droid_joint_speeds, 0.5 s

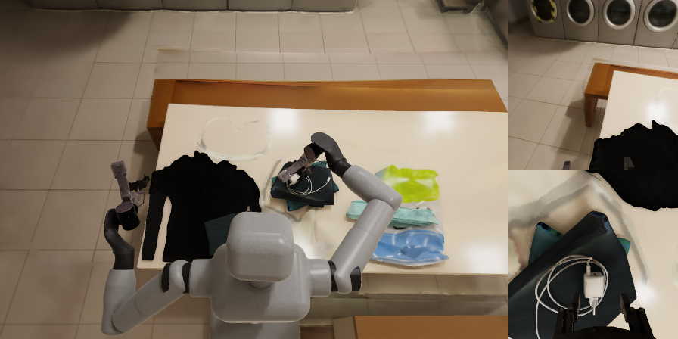R joints 86 39 -103 -73 7 -6 64, 505 -184 165, 7 20 -98, 79 59 18, 52. L joints 31 46 -38 -122 -70 47 24, 422 491 291, 82 21 -52, 25 -97 0, 71. Camera -139 27 1406, 47 -2 -88, -1 -100 1

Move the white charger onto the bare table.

[0.04, -0.04, -0.08, 0.10, 0.02, -0.07, -0.03, 0.26, 0.00, 0.00, 0.00, 0.00, 0.00, 0.00, 0.00, 0.00]
